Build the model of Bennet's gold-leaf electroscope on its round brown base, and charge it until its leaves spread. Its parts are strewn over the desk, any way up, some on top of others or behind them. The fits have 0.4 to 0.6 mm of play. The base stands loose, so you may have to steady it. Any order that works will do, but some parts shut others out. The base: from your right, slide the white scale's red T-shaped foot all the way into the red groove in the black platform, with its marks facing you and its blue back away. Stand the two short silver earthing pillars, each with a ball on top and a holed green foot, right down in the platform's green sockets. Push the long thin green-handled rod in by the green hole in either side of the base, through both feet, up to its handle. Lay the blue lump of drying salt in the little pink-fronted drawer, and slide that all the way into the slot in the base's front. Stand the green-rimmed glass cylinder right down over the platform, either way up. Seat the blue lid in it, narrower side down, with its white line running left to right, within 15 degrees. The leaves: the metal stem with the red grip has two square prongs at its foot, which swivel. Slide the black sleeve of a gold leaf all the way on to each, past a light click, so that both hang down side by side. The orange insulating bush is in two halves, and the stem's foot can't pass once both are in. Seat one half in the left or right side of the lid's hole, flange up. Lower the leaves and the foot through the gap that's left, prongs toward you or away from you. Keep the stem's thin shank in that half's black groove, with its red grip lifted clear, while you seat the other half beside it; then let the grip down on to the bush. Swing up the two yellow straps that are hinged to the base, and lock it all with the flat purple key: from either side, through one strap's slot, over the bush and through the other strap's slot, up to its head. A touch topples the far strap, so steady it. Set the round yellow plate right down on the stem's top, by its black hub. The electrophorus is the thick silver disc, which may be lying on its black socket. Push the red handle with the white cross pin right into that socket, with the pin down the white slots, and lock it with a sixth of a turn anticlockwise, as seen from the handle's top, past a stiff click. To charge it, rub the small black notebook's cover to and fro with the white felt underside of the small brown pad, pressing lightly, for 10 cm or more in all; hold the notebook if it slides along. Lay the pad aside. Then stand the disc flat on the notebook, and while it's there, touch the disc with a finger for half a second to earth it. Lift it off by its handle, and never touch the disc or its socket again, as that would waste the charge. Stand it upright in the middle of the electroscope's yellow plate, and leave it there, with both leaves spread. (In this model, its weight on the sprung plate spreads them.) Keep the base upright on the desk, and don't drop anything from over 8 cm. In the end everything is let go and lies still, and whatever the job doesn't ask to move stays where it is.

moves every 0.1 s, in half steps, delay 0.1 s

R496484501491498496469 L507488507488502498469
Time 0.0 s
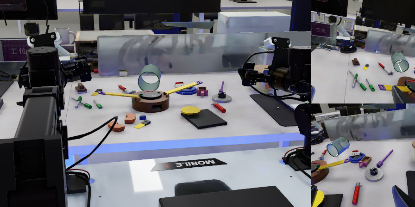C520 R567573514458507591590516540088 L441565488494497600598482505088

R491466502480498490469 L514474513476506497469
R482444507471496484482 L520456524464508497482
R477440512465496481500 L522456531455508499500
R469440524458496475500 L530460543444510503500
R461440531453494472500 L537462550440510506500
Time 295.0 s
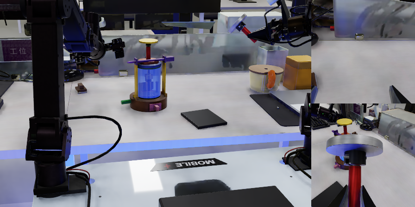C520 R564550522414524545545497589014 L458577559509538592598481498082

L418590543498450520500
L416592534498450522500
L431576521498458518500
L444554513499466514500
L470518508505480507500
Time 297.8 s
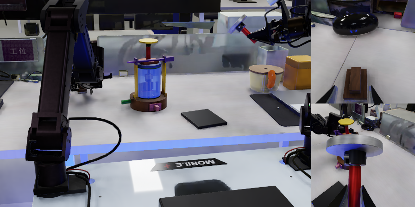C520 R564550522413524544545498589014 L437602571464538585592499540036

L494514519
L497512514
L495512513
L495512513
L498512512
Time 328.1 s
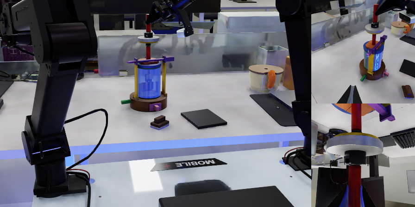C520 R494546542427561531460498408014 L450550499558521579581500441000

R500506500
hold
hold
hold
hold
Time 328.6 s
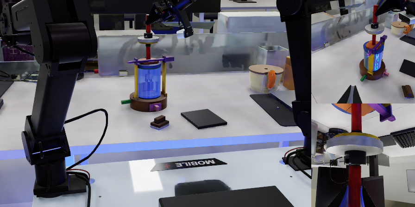C520 R493546542426560531460498408014 L450550499558521579581500441000

hold
hold
hold
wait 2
R500502498500500500526
R500502498500500500526
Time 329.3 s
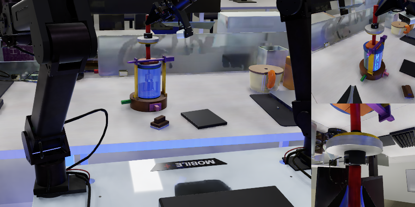C520 R493546542426560530461498408016 L450550499558521579581500441000

R500500500500500500520
hold
hold
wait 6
R513492495 L500500500500500500540
R527482489 L500500500500500500540
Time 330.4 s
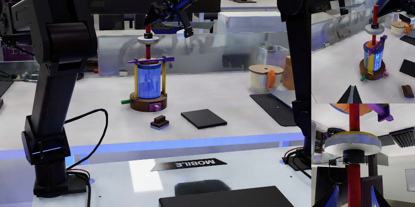C520 R493546542426560530461497408038 L450550499558521579581500441005

R550468484507494497500 L500500500500500500540
R567462481513488495500 L500500500500500500531
R581482494541468488500 L500500500500500500518
R587506505565450481500 L500500500500500500507
R589520514584440476500
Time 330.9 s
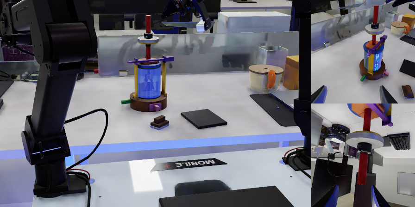C520 R508541540425559531472513405038 L450550499558521579581500441061

R585518511595436474500
R583516503603434474500
R582518496605436474500
R580520490605438474500
R577520485608442473500
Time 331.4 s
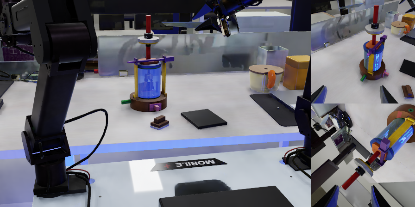C520 R530547543422552534520574435038 L450550499558521579581500441061

R572522478610446471500
R569524473612448472500
R566526468612450470500
R562528466612454470500
R555530458613458468500
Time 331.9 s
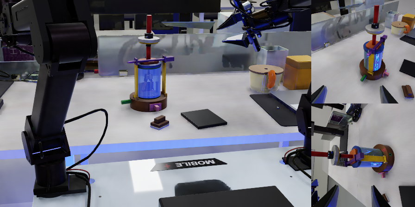C520 R548553537417539541549585518038 L450550499558521579581500441061

R552530455613460466500
R546532452613464464500
R543534450613468464500
R531528457594474470500
R521518468577480475500
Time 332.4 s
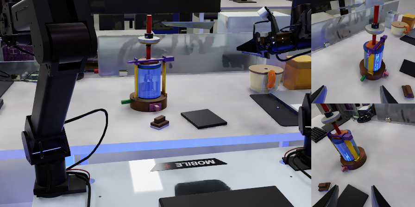C520 R561562526415525547552526581038 L450550499558521579581500441061

R508508481544486486500
R502502492520492494500
R499500496506496499500
R499500496
R497500495
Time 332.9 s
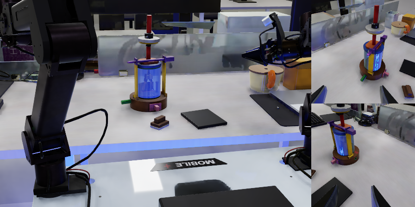C520 R563563523414521547548500588038 L450550499558521579581500441061

R496500497
hold
hold
hold
hold
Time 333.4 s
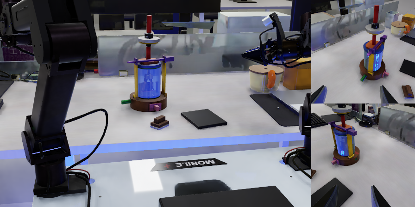C520 R562563523414521547547499588038 L450550499558521579581500441061

hold
hold
hold
hold
hold
